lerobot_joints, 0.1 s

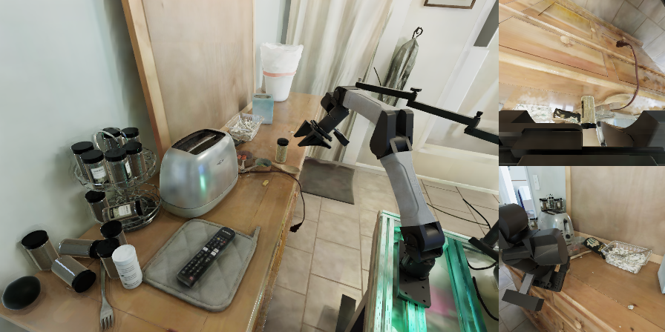R joints -46 139 141 -82 -35 107, 446 -276 89, 51 29 -81, -50 87 -1, 74. Camera 233 592 511, 37 -76 -54, -89 -46 4
{"j1.pos": -46.3, "j2.pos": 138.9, "j3.pos": 141.2, "j4.pos": -82.0, "j5.pos": -34.8, "j6.pos": 106.7, "grip.pos": 100}

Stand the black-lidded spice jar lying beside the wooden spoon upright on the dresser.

{"j1.pos": -46.4, "j2.pos": 136.3, "j3.pos": 141.5, "j4.pos": -84.2, "j5.pos": -36.0, "j6.pos": 104.7, "grip.pos": 100}
